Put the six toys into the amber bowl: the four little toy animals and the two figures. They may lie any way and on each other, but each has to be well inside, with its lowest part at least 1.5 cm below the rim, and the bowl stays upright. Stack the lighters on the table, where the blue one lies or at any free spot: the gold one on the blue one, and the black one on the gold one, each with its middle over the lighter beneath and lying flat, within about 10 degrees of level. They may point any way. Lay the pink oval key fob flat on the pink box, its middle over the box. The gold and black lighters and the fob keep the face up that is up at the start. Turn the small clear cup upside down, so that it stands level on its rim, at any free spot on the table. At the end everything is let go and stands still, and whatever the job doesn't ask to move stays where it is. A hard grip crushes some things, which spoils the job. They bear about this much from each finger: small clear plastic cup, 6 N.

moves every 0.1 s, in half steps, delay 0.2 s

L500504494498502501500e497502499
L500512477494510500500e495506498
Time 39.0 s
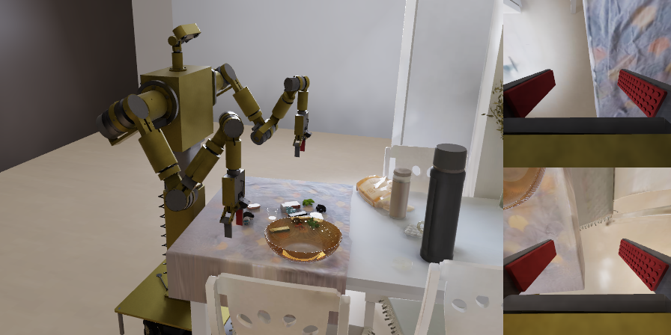C520 R486684602500600499465499406085e441656608 L558686806498600501464500407084e522657831

L499522456489520500500e490512495
L496532436485528501500e485516493
L489540417481536501500e478520491
L483544400477544500500e472524489
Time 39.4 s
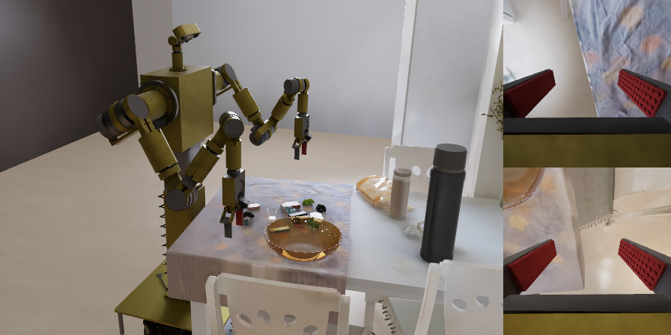C520 R486684602500600499465499406084e441655608 L559690797498600494450494413084e520659831

L477546383473548497500e468528488
L465546374469550496500e464530488
L456542367466552495500e459530487
L450536363463550492500e457530486
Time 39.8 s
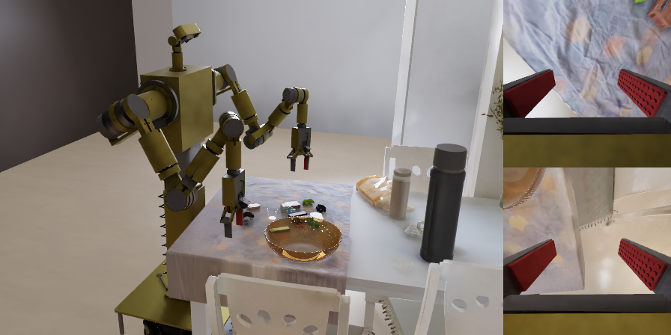C520 R486684602500600499465499406084e441655608 L554699771495596474421480442084e513664828

L443528361461548491500e455530487
L437520363460544489500e453528487
L435510368459540487500e453526487
L435502379459536487500e455522487
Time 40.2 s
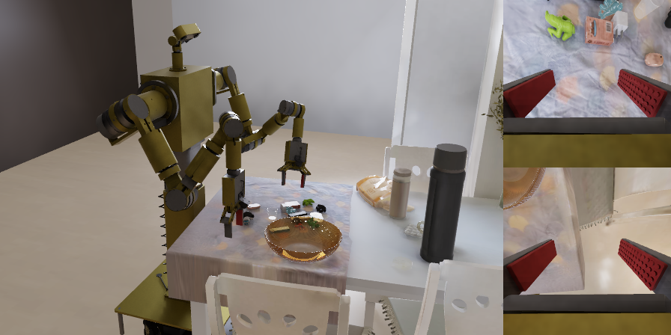C520 R486684602500600499465499406084e441655608 L543705740488585449404477483084e504670825

L441494390461530487500e457520488
L445488401465524487500e462516488
L452484415468520488500e464514490
L462484431472516489500e469512490
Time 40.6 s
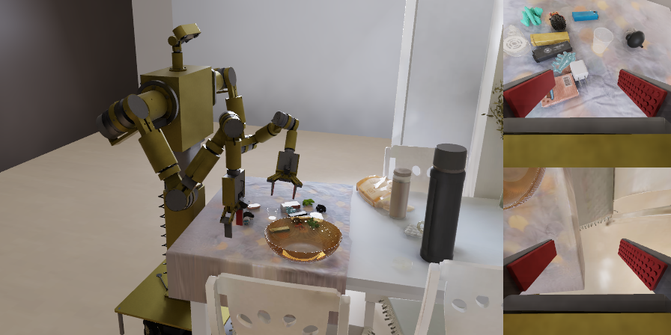C520 R486684602500600499465499406084e441655608 L530704715482569430402489514084e495675823

L469486445479510490500e474510492
L477488461485506493500e480506497
L489494481490502497500e487504500
L498500494e496502499
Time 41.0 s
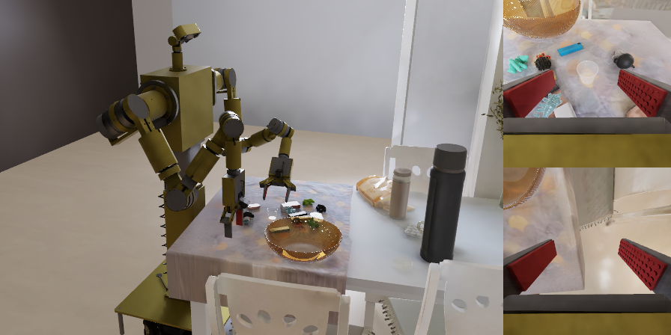C520 R486684602500600499465499406084e441655608 L522700702480557421403501525084e490677822

hold
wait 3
L502504495500500500474
L503508490500500500474
L501510491500500500481
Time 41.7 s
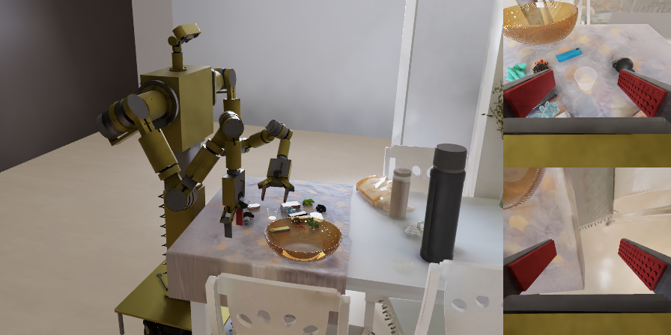C520 R486684602500600499465499406084e441655608 L522701701480556420403501525078e489677822

L501508491e523496517
L502506493501500502505e527494522
L502510499
L501508496
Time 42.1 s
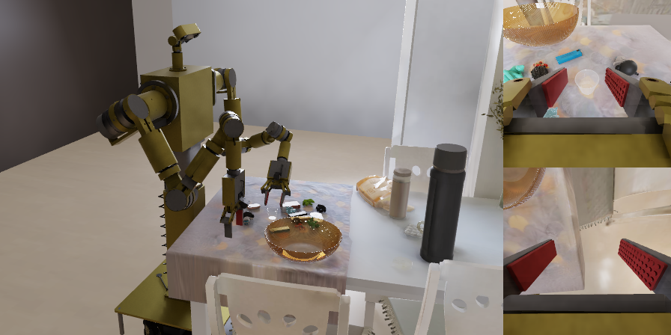C520 R486684602500600499465499406084e441655608 L522702699480556419403500525056e490677822

L498508494
L498508494e510498511
L501508496e514496514
L500506500
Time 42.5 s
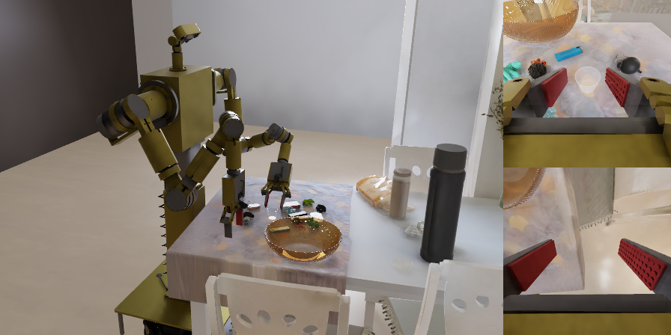C520 R486684602500600499465499406084e441655608 L521703697479555419403500525056e492676823

L499504498
L499504496
L499504496
L501506497e510498511
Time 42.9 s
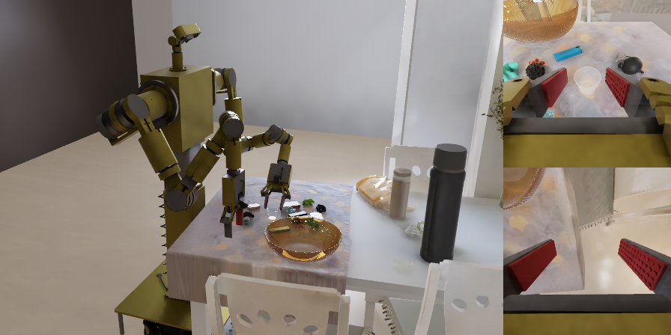C520 R486684602500600499465499406084e441655608 L522705697479556420403500525056e493676824

L501504497e513496512
L500504500
L499504498
L499506498
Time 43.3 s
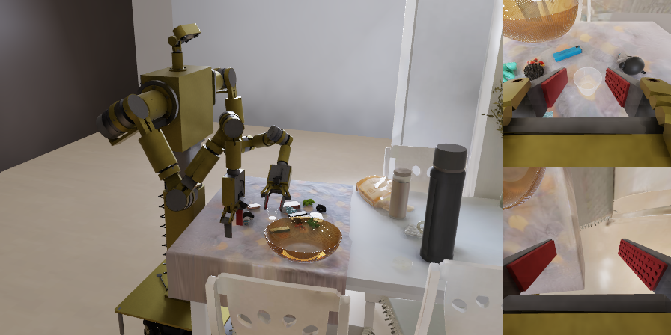C520 R486684602500600499465499406084e441655608 L521705696479556420403500525056e495675825

L499504498
L501502497
L501504497500500500492
L499504498500500500492
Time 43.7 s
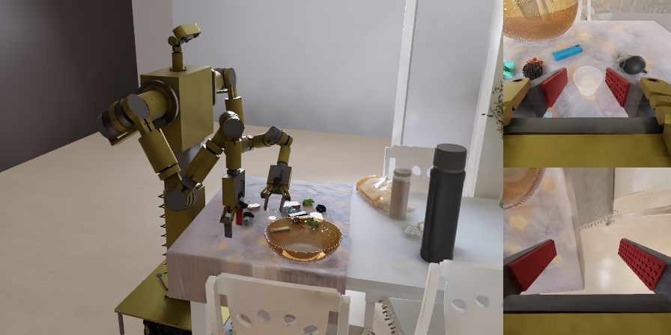C520 R486684602500600499465499406084e441655608 L521706696479556420403500525056e495675825

L499504498500500500493e507498508
L499504498e510498509
L500504500
hold
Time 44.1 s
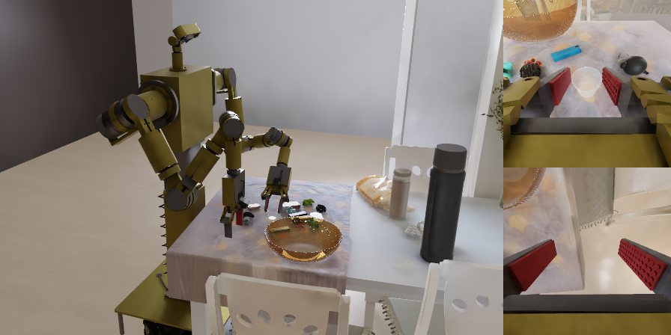C520 R486684602500600499465499406084e441655608 L521707695479556420403500525047e495675825

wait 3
L500500500500500500494
L500500500500500500494
hold
hold
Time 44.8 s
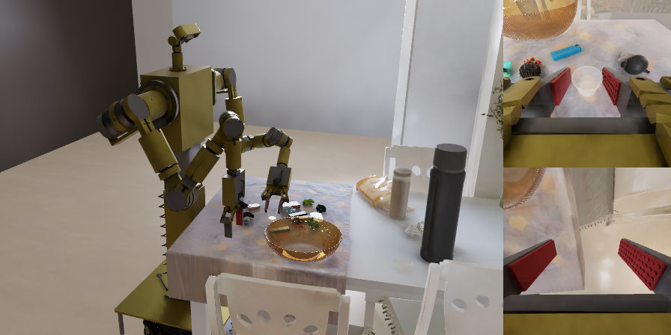C520 R486684602500600499465499406084e441655608 L521707695479556420403500525041e496675826

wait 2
L500490500
L500478500
L503454501
L503436501
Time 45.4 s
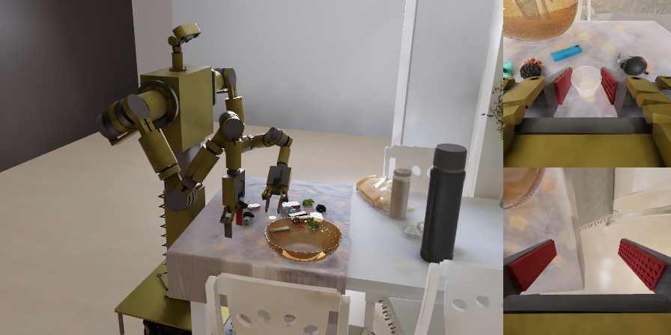C520 R486684602500600499465499406084e441655608 L521705695479556420403500525041e497674825

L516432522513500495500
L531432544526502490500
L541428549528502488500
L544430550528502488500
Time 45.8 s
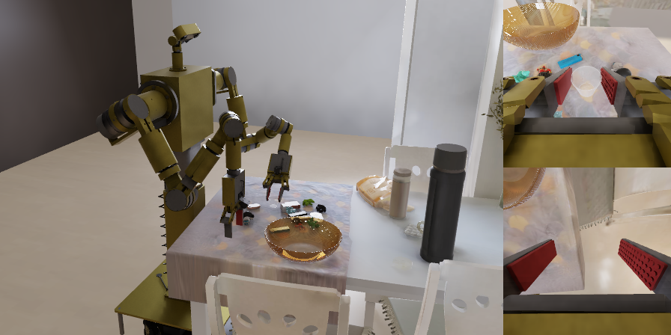C520 R486684602500600499465499406084e441655608 L524691700480565426403499525041e506669822

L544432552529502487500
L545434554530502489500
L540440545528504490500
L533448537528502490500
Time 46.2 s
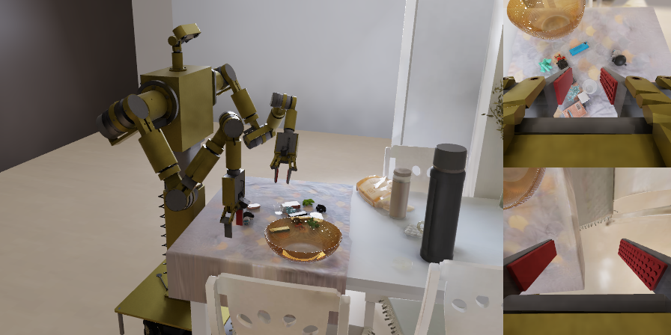C520 R486684602500600499465499406084e441655608 L533678713485581444404501527041e522654816

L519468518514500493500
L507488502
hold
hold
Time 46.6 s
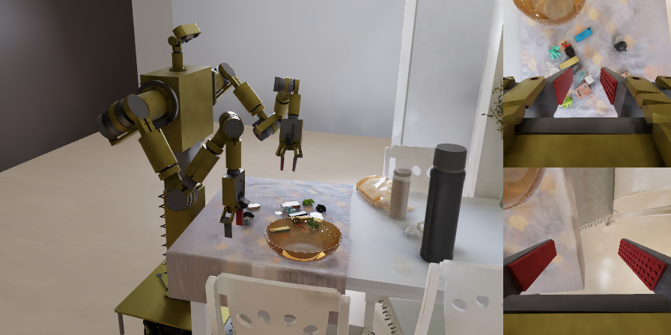C520 R486684602500600499465499406084e441655608 L537671718489588454404502527041e530643811

hold
L499502498500502500500e499500498
L499510496500508500500e501498496
L500520494503514501500e500496494
L498528490503518503500e502492489
L497532486501522504500e502492489
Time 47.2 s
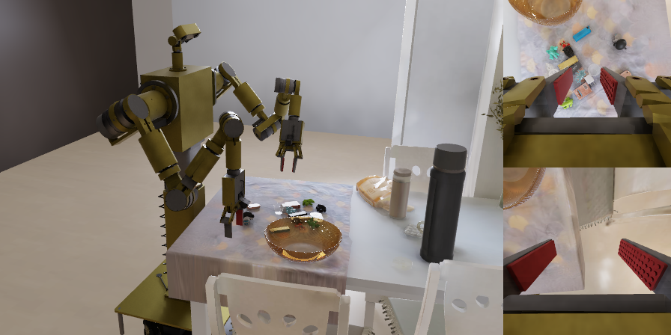C520 R486684602500600499465499406084e441655608 L537674717486589457406501534041e530643811

L498538488502526506500e502490487
L496544489500528506500e501490485
L493542486498530507500e501490485
L491546488496530508500e500488483
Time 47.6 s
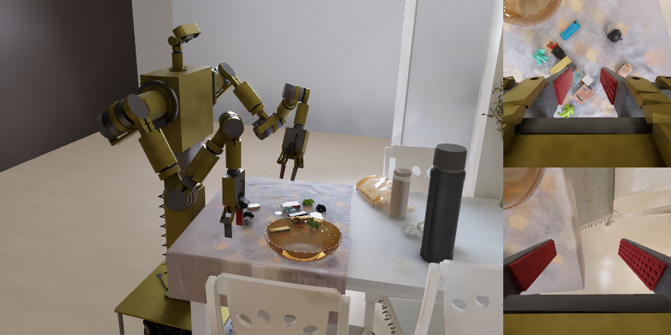C520 R486684602500600499465499406084e441655608 L536682715474588461414498552041e530641808

L490544489493528509500e499490485
L488542491493528509500e500488483
L488540491493526509500e499486481
L486534492490522508500e499488485
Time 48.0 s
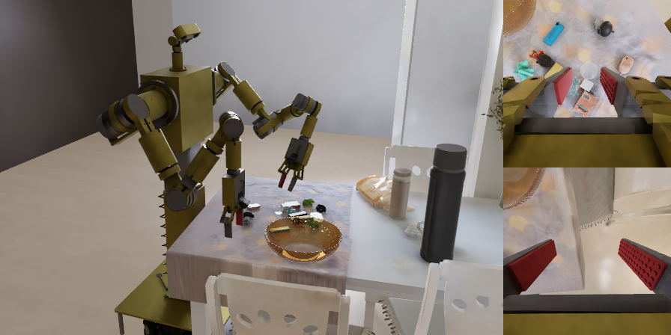C520 R486684602500600499465499406084e441655608 L534692712460585465429496570041e530639805

L487530494488518509500e500492489
L490526495490516508500e500492487
L492520496491512505500e500492487
L492516496492508503500e500496494
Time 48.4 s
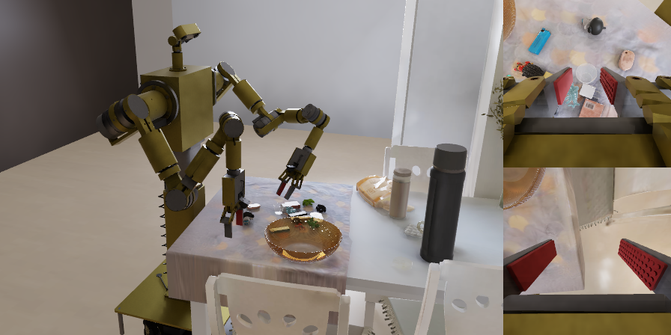C520 R486684602500600499465499406084e441655608 L531699711450579465441498581041e530636802

L495510498496504501500e501496496
L498504501e501496496
hold
hold
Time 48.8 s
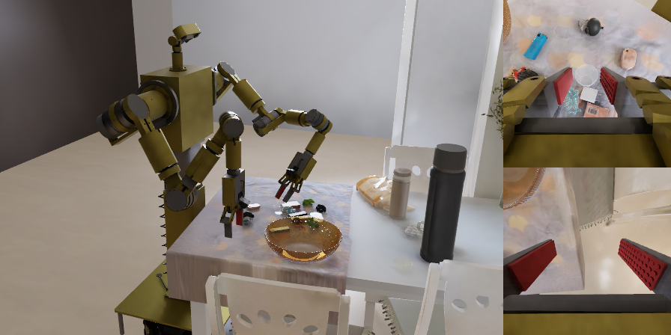C520 R486684602500600499465499406084e441655608 L530700710447577464444500583041e530636801

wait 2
L497506499500502500517
L495512498500500500517
L493512498500500500513
L494508500
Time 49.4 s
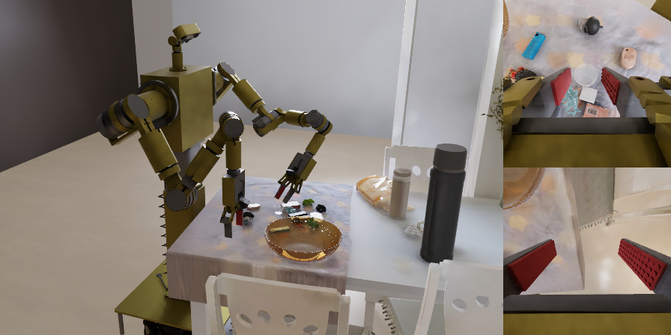C520 R486684602500600499465499406084e441655608 L530701710447577464444500583055e530636801

L497506499e508492505
L497510497e509490507
L498510501
L496508499
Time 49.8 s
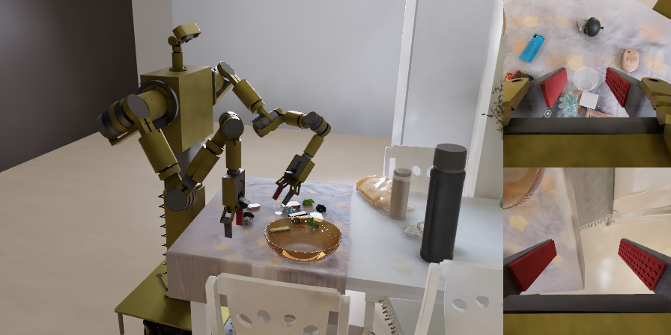C520 R486684602500600499465499406084e441655608 L528703709447577464445501583057e530636801

L497508499
L497504499
L497504499
L497504499e508490505
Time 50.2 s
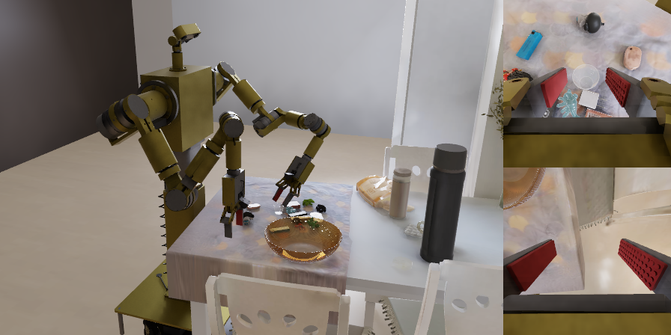C520 R486684602500600499465499406084e441655608 L528705709447577464445501583057e531636802

L497506499e508490505
L501506502
L498504501
L499504498
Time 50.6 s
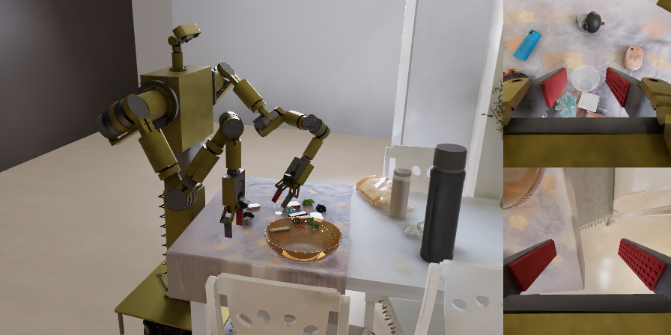C520 R486684602500600499465499406084e441655608 L527706709447577464445500583057e531635802

L499504498
L497504499
L497504499
L498504501e508490505
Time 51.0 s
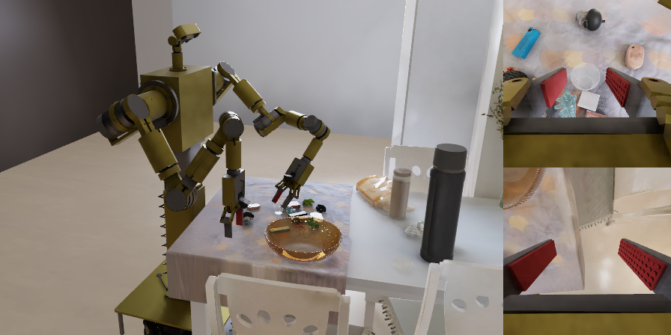C520 R486684602500600499465499406084e441655608 L528706709447577464444500583057e531635802

L498504501500500500491e508488505
L501504502502500499491
L499504498500500500493
L497504499
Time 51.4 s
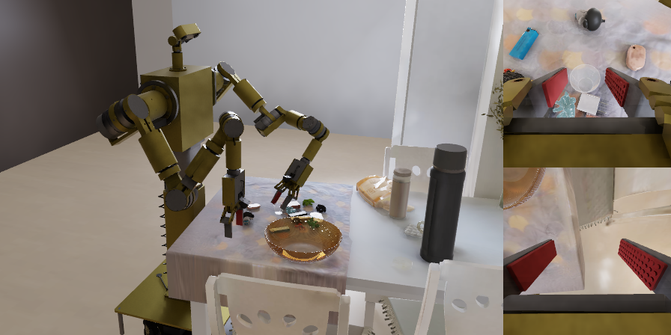C520 R486684602500600499465499406084e441655608 L527707709447577464445500583047e532634802

hold
hold
hold
hold
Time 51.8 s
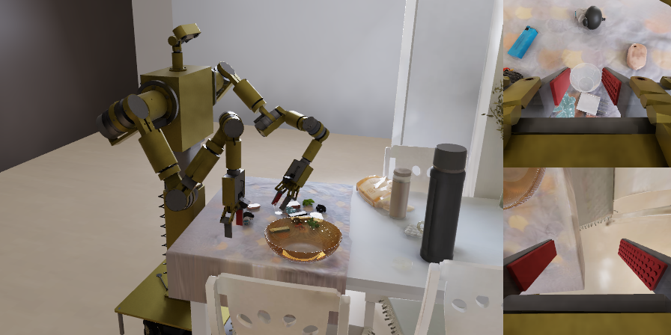C520 R486684602500600499465499406084e441655608 L527708708447577464445500583046e532634802

hold
L500500500500500500495
L500500500500500500495
hold
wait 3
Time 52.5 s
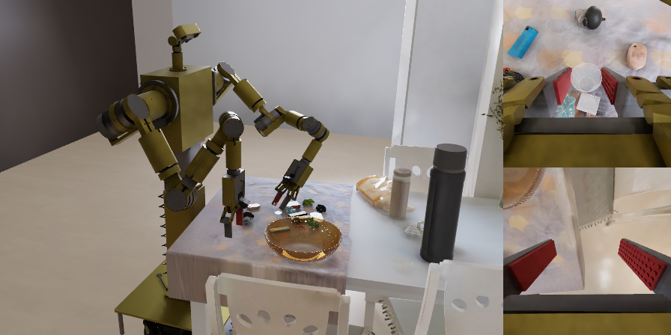C520 R486684602500600499465499406084e441655608 L527708708447577464445500583042e532634803

L500488500
L500478500
L502456499
L503436501
L511432526510496492500
L518432551519490482500
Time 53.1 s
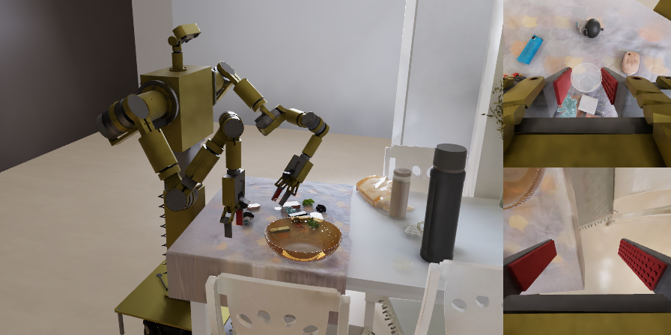C520 R486684602500600499465499406084e441655608 L526699708447577464445500583042e534631805

L522434560522490479500
L523436564523490481500
L525436563522492479500
L526438565522492479500e510474503
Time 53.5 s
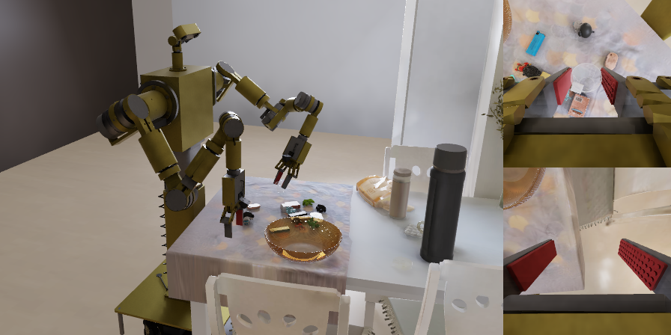C520 R486684602500600499465499406084e441655608 L530684721460588474437494578042e539625810

L520446554521490482500e500486489
L516456545521490482500
L508474521510496488500
L503492503e497502492
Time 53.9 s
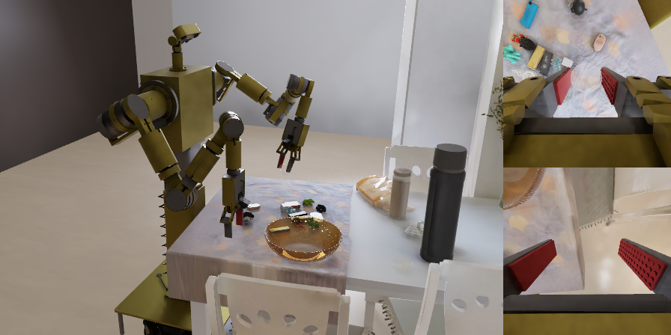C520 R486684602500600499465499406084e441655608 L535673734475596489430490571042e541620811

Le495508493
hold
hold
hold
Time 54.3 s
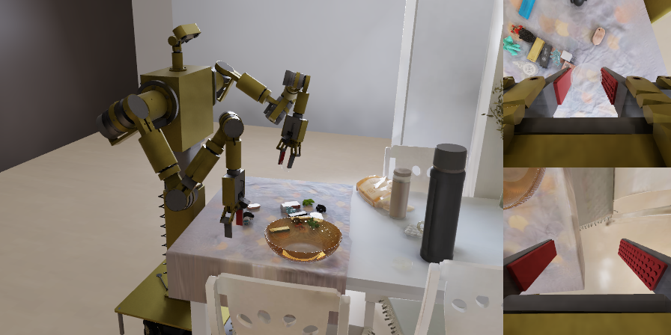C520 R486684602500600499465499406084e441655608 L535672735477597490430491571042e541618810

L503506503502498499500e499502496
L509526514509496497500e495512491
L518550525518492491500e488524483
L523570534524490489500e482536479
L527582545529488485500e476546475
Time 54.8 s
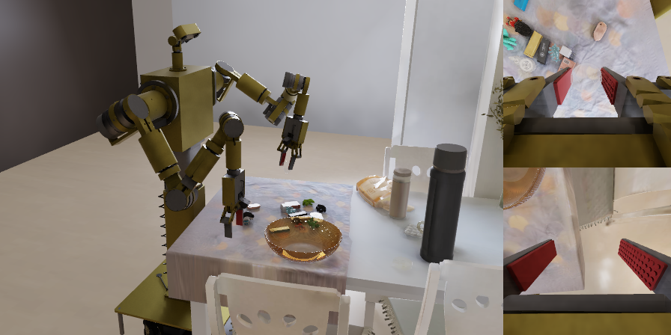C520 R486684602500600499465499406084e441655608 L538677737481598495428489568042e539622808

L527586556534486481500e468552471
L523582562537486478500e463556469
L518574566538486476500e459556468
L513562565535486474500e455556470
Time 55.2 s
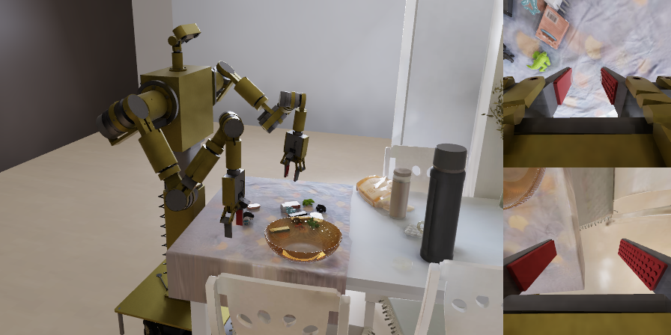C520 R486684602500600499465499406084e441655608 L545695750495598519419485556042e533631802

L509548560535488472500e452554473
L503534554532490471500e452548473
L497520546526492473500e453544477
L494510536523494477500e456536480
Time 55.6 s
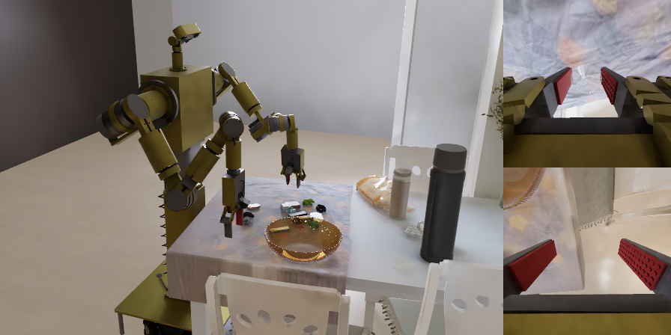C520 R486684602500600499465499406084e441655608 L548705764512589545411490544042e524642796

L493504528518494479500e464528483
L494500517512496485500e472520489
L497500510507498491500e482512492
Le494504496
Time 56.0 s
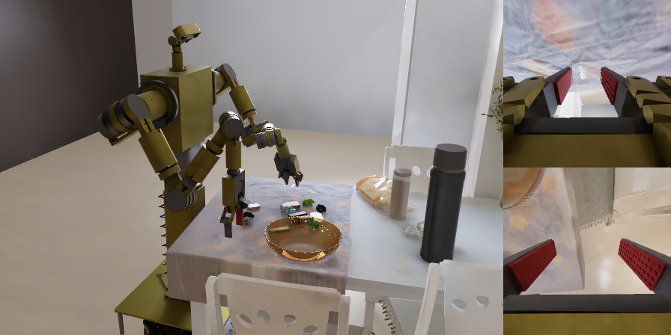C520 R486684602500600499465499406084e441655608 L547706770524578557408499539042e517649793

hold
hold
hold
hold
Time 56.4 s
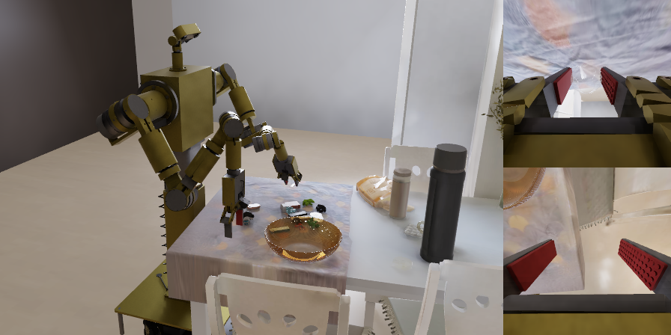C520 R486684602500600499465499406084e441655608 L547707770525577558408500539042e515650792

L501504502
L499510503
L499512503
L501510504e483516500
L501506504e480516499
L496508499
L497508499
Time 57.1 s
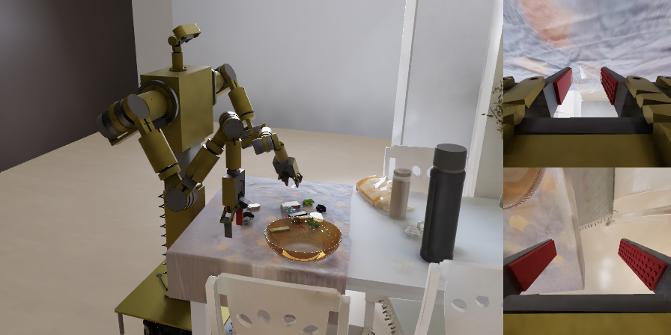C520 R486684602500600499465499406084e441655608 L547709771525577558408500539042e513652793

L500506500
L500506500
L500506500e484510497
L500506500e482512496
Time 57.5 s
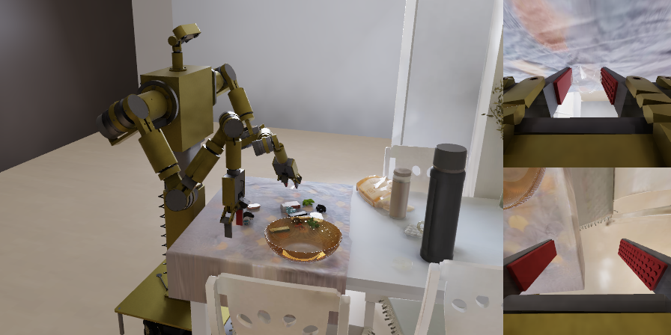C520 R486684602500600499465499406084e441655608 L547710771525577559408500539042e512653792

L498504501500500500516
L498500501500500500516
L499500498500500500512
hold
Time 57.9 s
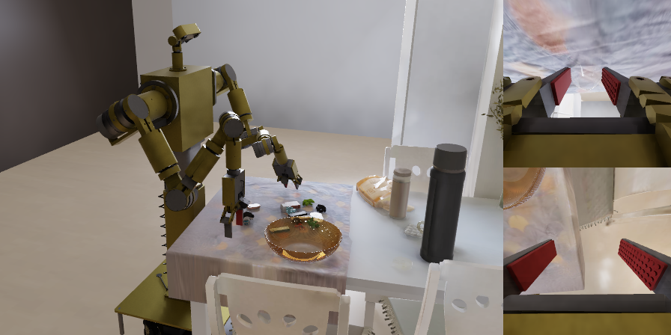C520 R486684602500600499465499406084e441655608 L547711771525577559408500539054e510654792

hold
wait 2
L500500500486500507500
L500500500471500513500
L501502504466500512500
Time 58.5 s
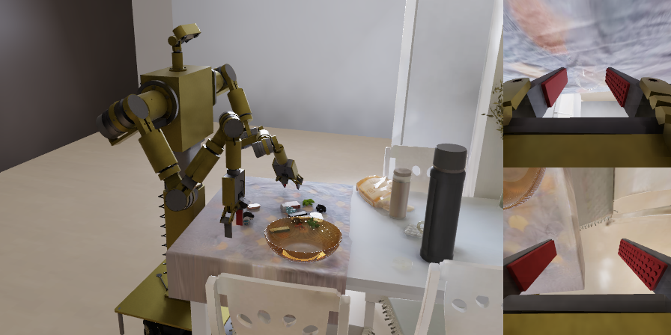C520 R486684602500600499465499406084e441655608 L547711770523580555408500540056e510655795

L501502502467500514500
L501502502467498514500
L501502502465498515500
L501500502465500515500
